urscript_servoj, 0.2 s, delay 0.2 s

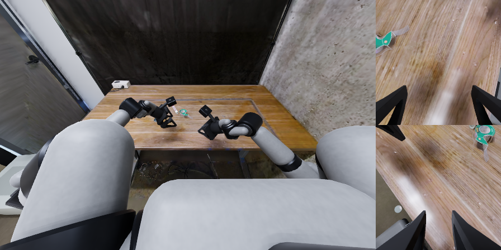R joints -2 40 -26 -146 28 66 -6, 449 -10 109, 47 57 -67, 77 -64 0, 30. L joints -10 54 -11 -125 12 41 -59, 519 143 107, 24 -63 -74, -94 -34 -1, 74. Torso joints 680. Base. Camera 64 60 545, 69 0 -72, 0 -100 0
servoj([-0.0327, 0.6915, -0.4561, -2.5502, 0.4821, 1.1600, -0.1045]) # right
rq_move(171) # right
servoj([-0.1772, 0.9358, -0.1918, -2.1894, 0.2075, 0.7140, -1.0296]) # left
rq_move(45) # left
set_torso([0.680])
set_base([0.000, 0.000, 0.0000])

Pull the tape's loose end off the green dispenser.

rq_move(172) # right
rq_move(42) # left
set_base([0.019, 0.001, 0.0000])
